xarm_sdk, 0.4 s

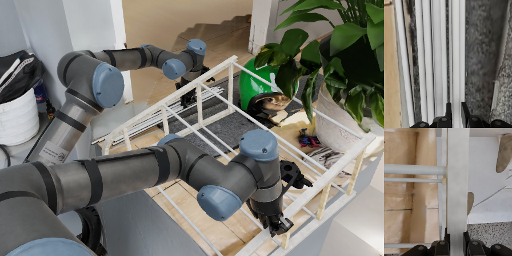R 356 -468 181, 18 -14 -97, -26 -96 9, 17. L 831 172 40, 3 23 -97, -22 -95 -23, 15. Camera -221 -644 953, 63 47 -62, 59 -80 0
right.set_servo_cartesian([355.8, -467.6, 181.2, 174.8, -12.2, -13.9])
right.set_gripper_position(169)
left.set_servo_cartesian([831.2, 171.7, 40.0, -166.8, 1.4, -12.9])
left.set_gripper_position(145)

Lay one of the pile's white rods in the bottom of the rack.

right.set_servo_cartesian([355.9, -467.7, 181.4, 174.7, -12.2, -13.9])
right.set_gripper_position(0)
left.set_servo_cartesian([832.2, 173.2, 34.9, -167.1, 1.1, -13.0])
left.set_gripper_position(151)
